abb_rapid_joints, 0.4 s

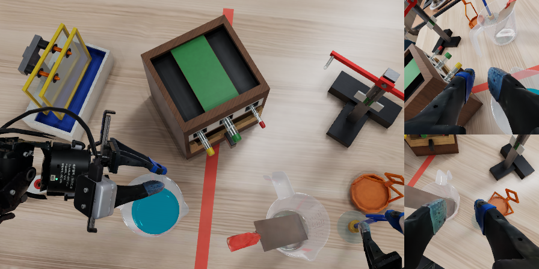R joints 8 104 -63 124 71 -5 14, 230 -211 218, 66 39 -64, 51 -86 1, 28. L joints -24 -49 51 75 21 -32 -50, 259 62 159, 11 -93 -34, -86 8 -50, 15. Camera 132 -12 818, 28 4 -96, 13 -99 0
T_ROB_R: MoveAbsJ [8.1,103.9,-62.7,123.7,71.2,-4.6,14.0], vmax, fine, tool0;
T_ROB_R: g_MoveTo 28.4;
T_ROB_L: MoveAbsJ [-24.3,-48.6,51.4,75.5,20.8,-31.9,-50.0], vmax, fine, tool0;
T_ROB_L: g_MoveTo 14.6;

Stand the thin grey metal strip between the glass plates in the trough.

T_ROB_R: g_MoveTo 28.0;
T_ROB_L: MoveAbsJ [-36.6,-39.9,60.8,70.4,35.2,-33.9,-58.9], vmax, fine, tool0;
T_ROB_L: g_MoveTo 14.1;
